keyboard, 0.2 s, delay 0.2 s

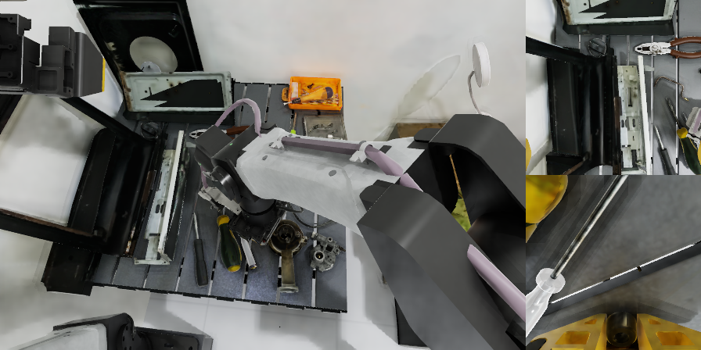R -29 545 176, 2 100 -2, 52 0 86, 15. L -253 236 254, 3 88 48, 100 1 -8, 94. Camera 558, -5 88 46, 100 6 0

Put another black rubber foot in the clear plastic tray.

R> d13 r9 w24 i1 q4 x5
